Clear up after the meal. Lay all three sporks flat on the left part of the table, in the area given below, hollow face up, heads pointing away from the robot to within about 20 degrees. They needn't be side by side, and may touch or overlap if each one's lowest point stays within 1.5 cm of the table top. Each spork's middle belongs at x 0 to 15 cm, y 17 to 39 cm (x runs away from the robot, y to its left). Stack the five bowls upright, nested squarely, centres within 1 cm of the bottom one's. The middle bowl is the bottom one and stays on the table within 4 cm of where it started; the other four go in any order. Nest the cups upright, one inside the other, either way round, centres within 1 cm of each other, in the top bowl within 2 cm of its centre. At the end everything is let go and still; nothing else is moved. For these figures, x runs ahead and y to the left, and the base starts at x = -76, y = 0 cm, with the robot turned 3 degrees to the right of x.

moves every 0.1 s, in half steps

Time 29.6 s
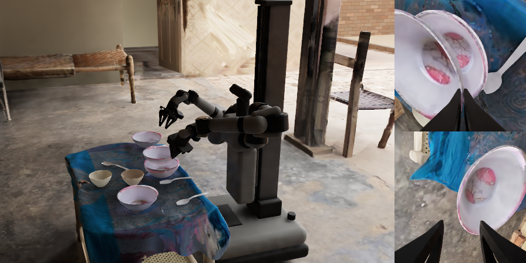C520 R453690787458586472428449452039e546700819 L472686677461586532565550443003e574629630

hold
R490522497 L500514500
R479544493 L502528501
R476548488 L503534499
R481542488 L500532500
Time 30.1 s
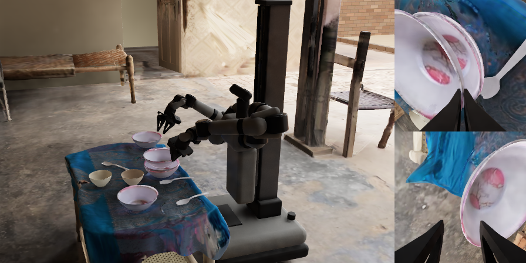C520 R449698787458587473427450453039e546701819 L472690677461586533565551443003e573629629

R485528489499500502489e495518494 L498522499
R490518491499500502489e492520493 L500516500
R493498496499500504466 L500508500
R496492501501500504473 L500508500
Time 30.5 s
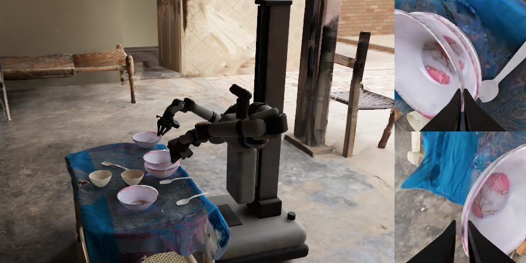C520 R448702785459587473427450453008e546703818 L472692677461586533565551443003e573630629

R498496499499498502488 L500506500
R498496499 L500506500
R499476497 L500500500498500499529
R499456496 L501498498500500500529
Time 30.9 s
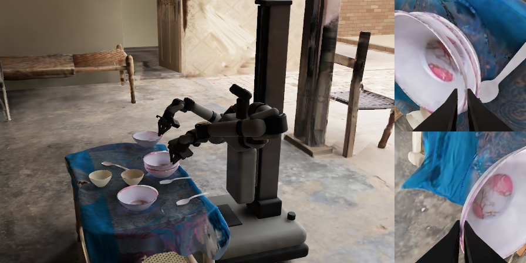C520 R448701785459587473427451452004e545702819 L472692677461586533565551443019e572630629

R501442477501492504497 L501500498501500498521
R501440456499484504497
R503446451499480502497 Le500492508
R504452447501478503497 L506490495e509490511
